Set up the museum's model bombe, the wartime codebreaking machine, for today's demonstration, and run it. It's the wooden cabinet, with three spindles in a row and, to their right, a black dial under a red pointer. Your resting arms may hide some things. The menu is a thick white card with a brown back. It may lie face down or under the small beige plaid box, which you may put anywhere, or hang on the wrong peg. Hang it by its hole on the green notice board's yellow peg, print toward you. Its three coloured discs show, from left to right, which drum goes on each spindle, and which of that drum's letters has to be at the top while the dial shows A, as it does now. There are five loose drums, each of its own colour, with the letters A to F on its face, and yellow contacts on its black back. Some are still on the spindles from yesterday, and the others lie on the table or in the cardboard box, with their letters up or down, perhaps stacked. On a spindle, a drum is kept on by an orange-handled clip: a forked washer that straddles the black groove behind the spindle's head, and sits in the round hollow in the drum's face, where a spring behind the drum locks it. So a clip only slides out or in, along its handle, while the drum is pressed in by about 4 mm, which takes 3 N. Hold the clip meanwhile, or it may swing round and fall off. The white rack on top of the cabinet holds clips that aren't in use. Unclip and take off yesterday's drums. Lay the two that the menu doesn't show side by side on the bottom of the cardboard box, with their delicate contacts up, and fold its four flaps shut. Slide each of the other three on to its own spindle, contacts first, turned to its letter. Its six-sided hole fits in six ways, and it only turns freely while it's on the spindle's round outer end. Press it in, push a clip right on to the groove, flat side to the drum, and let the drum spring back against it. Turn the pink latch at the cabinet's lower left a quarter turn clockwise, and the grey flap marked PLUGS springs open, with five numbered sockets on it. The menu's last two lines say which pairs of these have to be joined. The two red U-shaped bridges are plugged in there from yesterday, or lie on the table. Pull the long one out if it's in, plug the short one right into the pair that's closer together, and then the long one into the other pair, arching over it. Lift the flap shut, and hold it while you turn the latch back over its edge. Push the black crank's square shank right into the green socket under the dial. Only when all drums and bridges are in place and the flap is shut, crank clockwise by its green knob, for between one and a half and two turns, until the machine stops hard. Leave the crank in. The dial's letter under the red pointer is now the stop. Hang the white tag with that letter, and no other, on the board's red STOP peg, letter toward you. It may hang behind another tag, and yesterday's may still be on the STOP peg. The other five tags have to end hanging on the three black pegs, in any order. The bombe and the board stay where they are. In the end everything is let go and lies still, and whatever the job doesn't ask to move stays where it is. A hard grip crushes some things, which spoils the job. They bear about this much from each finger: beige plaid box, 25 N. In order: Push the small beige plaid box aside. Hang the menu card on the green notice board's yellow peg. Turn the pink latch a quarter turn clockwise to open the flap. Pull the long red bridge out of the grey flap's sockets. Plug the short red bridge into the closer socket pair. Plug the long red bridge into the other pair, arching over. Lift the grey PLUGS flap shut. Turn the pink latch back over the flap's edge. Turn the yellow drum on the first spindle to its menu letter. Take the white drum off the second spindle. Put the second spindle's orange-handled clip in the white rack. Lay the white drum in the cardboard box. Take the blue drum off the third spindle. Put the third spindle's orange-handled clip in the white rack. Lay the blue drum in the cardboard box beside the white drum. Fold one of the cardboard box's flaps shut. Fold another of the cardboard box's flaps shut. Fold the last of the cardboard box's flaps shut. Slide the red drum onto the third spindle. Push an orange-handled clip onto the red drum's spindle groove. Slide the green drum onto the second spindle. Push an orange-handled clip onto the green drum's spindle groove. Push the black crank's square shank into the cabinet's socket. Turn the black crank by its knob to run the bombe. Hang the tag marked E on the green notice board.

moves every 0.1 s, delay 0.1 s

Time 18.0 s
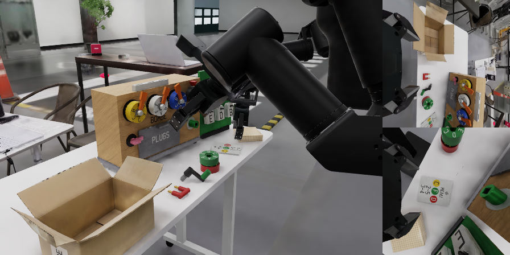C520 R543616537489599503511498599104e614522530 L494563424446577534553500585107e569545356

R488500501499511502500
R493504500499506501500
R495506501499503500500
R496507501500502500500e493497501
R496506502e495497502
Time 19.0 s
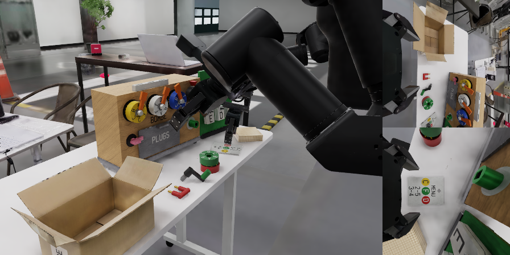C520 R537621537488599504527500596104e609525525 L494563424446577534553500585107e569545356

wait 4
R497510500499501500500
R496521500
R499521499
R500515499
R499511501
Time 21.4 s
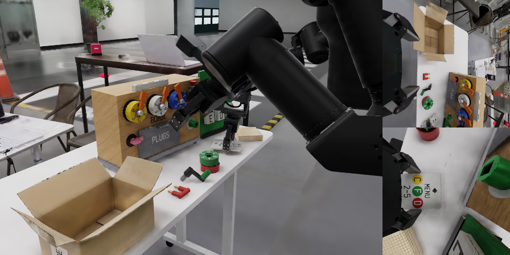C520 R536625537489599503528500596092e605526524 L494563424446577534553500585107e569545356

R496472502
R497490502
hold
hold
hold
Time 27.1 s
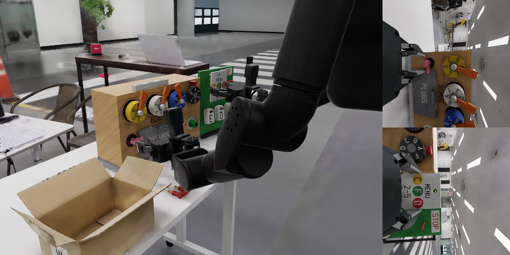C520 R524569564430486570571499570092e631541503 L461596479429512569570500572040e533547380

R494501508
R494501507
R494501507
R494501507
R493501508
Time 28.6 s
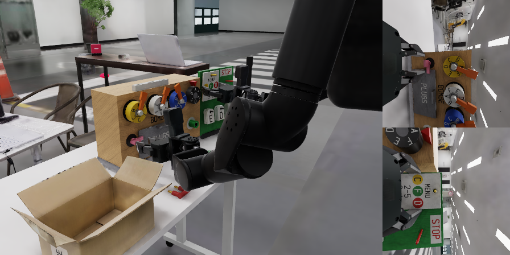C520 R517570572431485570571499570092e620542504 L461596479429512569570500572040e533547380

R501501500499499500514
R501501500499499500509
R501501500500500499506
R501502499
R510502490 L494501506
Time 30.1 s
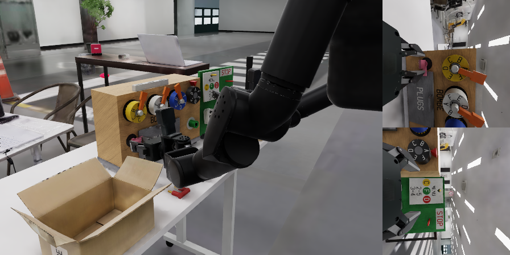C520 R527572562430486570571499570100e632542501 L455597484429512569570501572040e529545389

R500501498 L496500506
L495499506e493496508
L497499504e493497503
L500499503
L501500501500500500492
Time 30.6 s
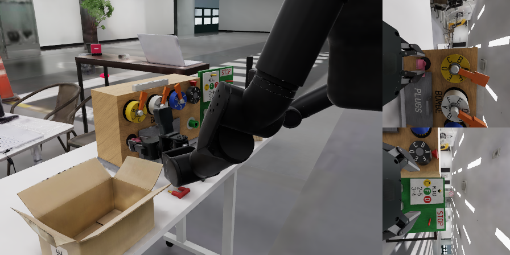C520 R527573562430486570571499570100e632542501 L453597486429512569570500572040e527544391

L501500500500500500492
L501500500500500500484
L501500500500500500484
L501500501500500499484
L500500500500500499484
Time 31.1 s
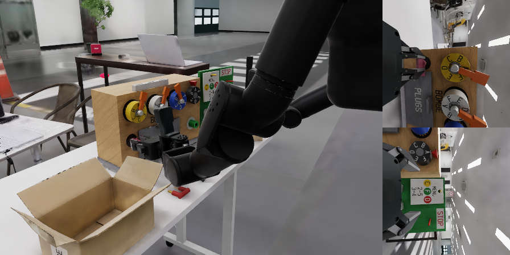C520 R527573562430486570571499570100e632542501 L453597486429512569570500572027e527544391

L500500500500500500492
L500500500500500500492
L500500500487502513492
L500500500474504525490
L499500500470506529490
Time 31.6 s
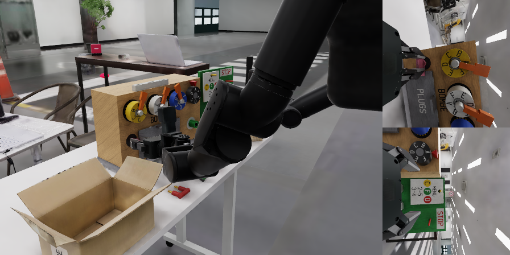C520 R527573562430486570571499570100e632542501 L454597486428512568569518570027e525544390

L499500500469507529490
L499500500469506529490
L500499500470506529490
L500499500470506529490
L500499500470505529490
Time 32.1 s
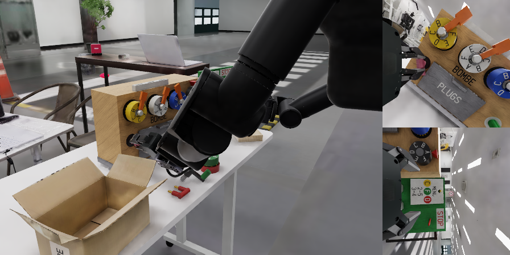C520 R527573562430486570571499570100e632542501 L454597487429513569546582533028e516540384

L500499500470505529490
L500499500470506530490
L500499500483504517490e500499504
L500499500496501504490e503502500
hold
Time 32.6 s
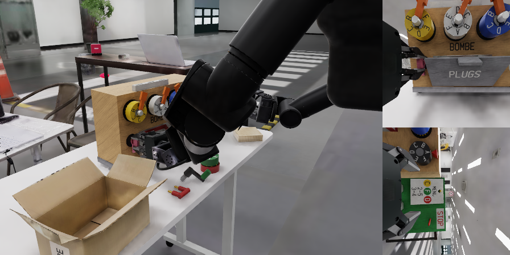C520 R527573562430486570571499570100e632542501 L454597487429513569508599490028e513537386

hold
hold
hold
hold
hold
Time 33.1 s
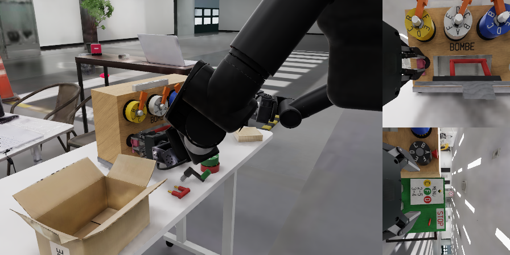C520 R527573562430486570571499570100e632542501 L454597487429513569508599490028e513538386

hold
hold
hold
hold
hold
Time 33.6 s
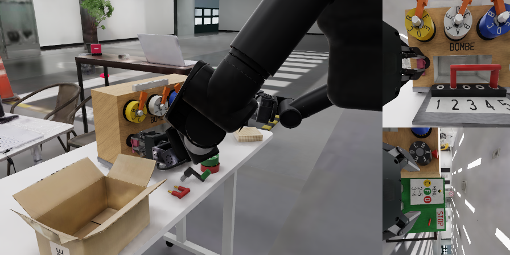C520 R527573562430486570571499570100e632542501 L454597487429513569508599490028e513538386

hold
L500500500500500501514
L500499499500500501511
L500500499500500500508
hold
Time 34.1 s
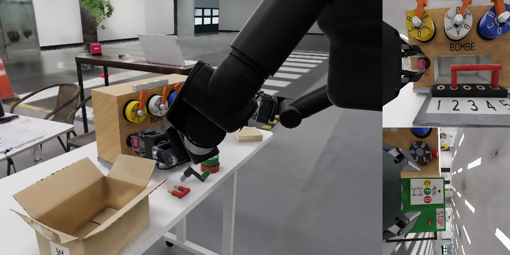C520 R527573562430486570571499571100e633542501 L453597486428512569507599490036e513538385

R498505485498498497492 L506500495
R497509471495496494492 L512499490
R497512464494495493484 L514499487
R497512464494496493484 L514500487
R497512464493496493484 L514500486
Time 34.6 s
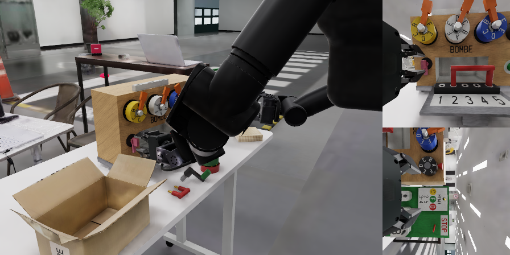C520 R526576551426496567567498574087e638541500 L457596483428512569508599491037e513538380

R497511464493495493484 L515499486
R497512465494495493484 L518500484
R497512464494496493485 L522501482
R497512464493496493491 L523502481
R496511465493495493500 L514501489
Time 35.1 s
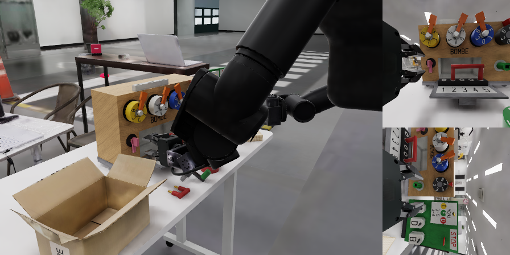C520 R524582533422514561561497579061e643540499 L466595475428512569508599490037e515538372

R496511465494495493500e506501491 L505501496
R497509468495496493500e504502489
R498506479496498496500
R498503484497499498500
R499506483496498497500
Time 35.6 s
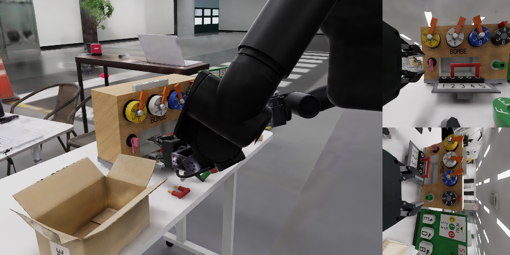C520 R522587519420527554555497583059e645540496 L468596473429513569508599490037e515538370

R498505482496498497500
R498504486497498497500
R499503488498499498500
R499502491498499498500
R499502491
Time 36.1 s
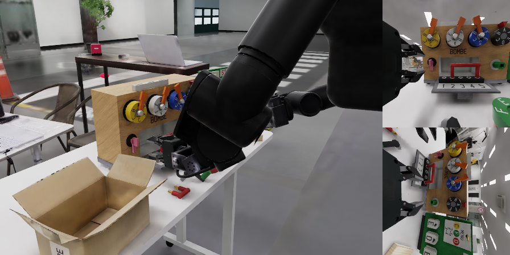C520 R522589512420534550553498585059e645541495 L468596473429512569508599490037e515538370

R499502492498499499500
R499503491
R499502492498499499500
R499501494
R499500498
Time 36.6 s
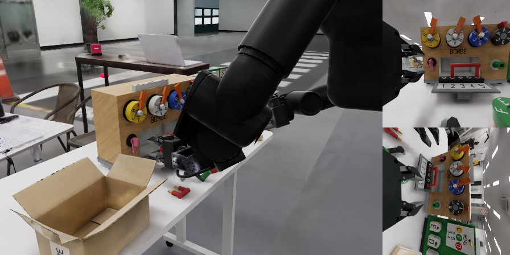C520 R521590509420536548551499586059e645541494 L468596473429512569508599490037e516538369

hold
hold
R487508500500503500492 L504494494504497495500
R474515501500506500492 L507488489508495490500
R476511501500505500484 L506490490507496492500
R475511502500505500484 L505490490507496492500
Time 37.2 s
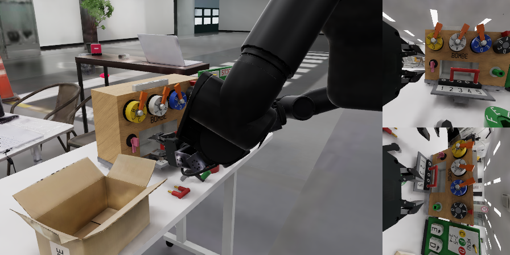C520 R515594509423537552555499583050e638544490 L470593471427514567516599497037e517538366

R471515503500506500484 L507488488509495489500
R475511501499505501484 L505489490507497492500
R475511503500505500489 L505490490507496492500
R472515504500506500494 L505488488509495489500
R475510503500505501500 L505490491508496491500
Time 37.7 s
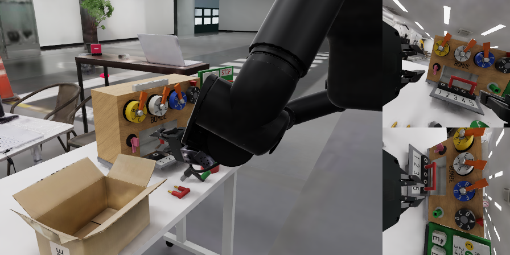C520 R503602510428538558563499578026e623547485 L473587465424517563531594513037e519537358

R488503502e481498507 L505489488508496491500
R497500503e493497514 L507487486510495488500
R498499501 L507484484511494487500
L507484484512493486500
L507484483512493487500
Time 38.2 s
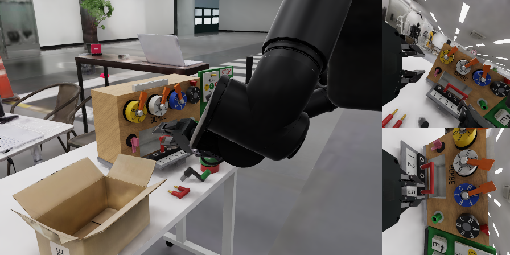C520 R498603510430537561565499576026e614547485 L476581459423522560548582532037e523535349

Re498498510 L507484483512494487500
Re497497512 L507485483511494487500
L506485482511494487500e516494480
L506485482512494487500e517493479
L506486481511493486500
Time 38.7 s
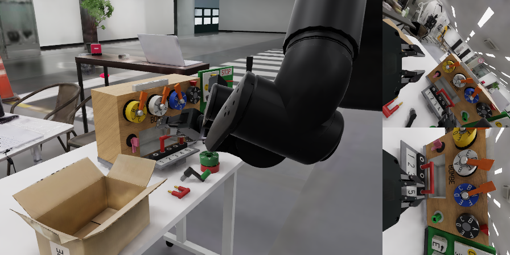C520 R498603511430537561565499576026e614547488 L480572451422528556560559554037e529532339

L504485481511493486500
Re497497511 L504484481512494487500
Re497497512 L503486479511494488500
L503487479511494487500
L501486478511494487500
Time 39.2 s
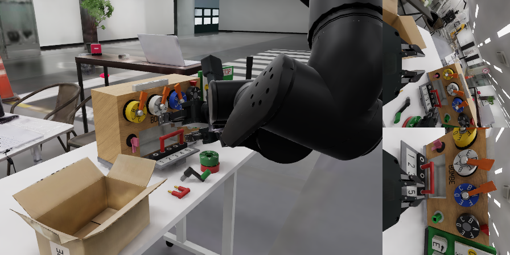C520 R498603511430537561565499576026e613546490 L483565441424536554564530571037e535526329

L499488479509494489500
L499492485506496493500
L497495487504497495500
Re497497509 L495497488504498495500
Re497497509 L495498490503498496500e507492493
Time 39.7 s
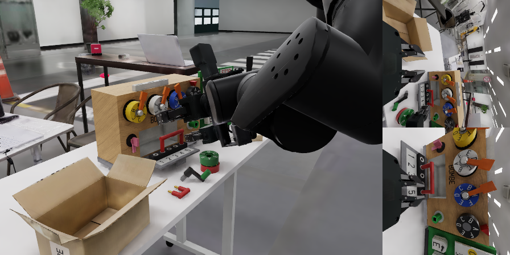C520 R498603510430537561566500576026e613546490 L482560433426540554562509578037e537518322

L496499492502499497500e507495494
L497498493503499497500
L496498493503498497500
L497498493502498497500
L497497493502499498500
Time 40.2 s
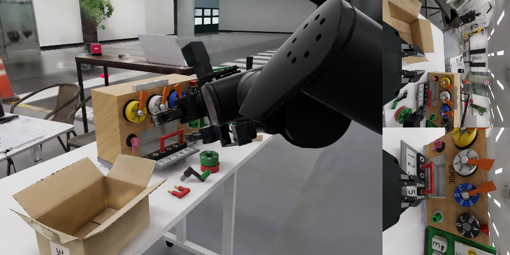C520 R498603510430537561565499576026e612545492 L480559429427542553560502580037e539515319

L498498496
Re498498507 L499500498
Re498498506
hold
hold
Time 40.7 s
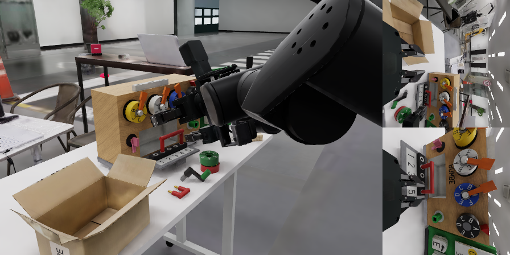C520 R498603511430537561565499576026e611545494 L480559427427542553559501581037e540513318

hold
hold
hold
hold
hold
